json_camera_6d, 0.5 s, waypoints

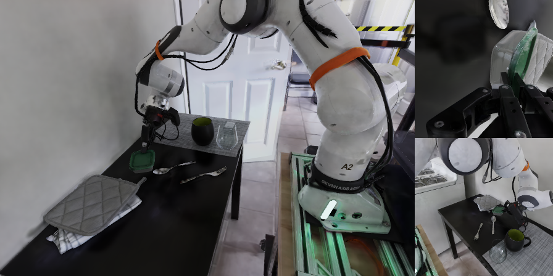R -245 47 805, -19 94 -28, 4 -27 -96, 10. Camera 534, -4 -84 -53
{"arm": {"position": [-0.245, 0.047, 0.805], "rotation": [0.980, 0.196, -0.014, 0.042, -0.275, -0.961], "gripper": 0.010}}

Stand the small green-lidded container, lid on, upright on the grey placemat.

{"arm": {"position": [-0.240, -0.047, 0.920], "rotation": [0.925, 0.321, -0.204, -0.117, -0.271, -0.955], "gripper": 0.000}}
